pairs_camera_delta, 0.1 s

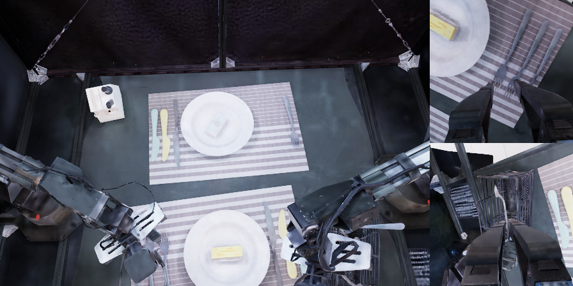R 236 242 677, 46 58 67, -84 5 53, 2. L -139 228 781, 32 57 76, -80 59 -10, 24. Camera 933, -2 -43 -90

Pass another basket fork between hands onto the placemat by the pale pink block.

R: position x=+15 y=-19 z=-39 rotation rx=+1.5 ry=-8.8 rz=+5.8 grip=-2 | L: position x=+37 y=-53 z=-27 rotation rx=-3.8 ry=+0.1 rz=-17.7 grip=+3
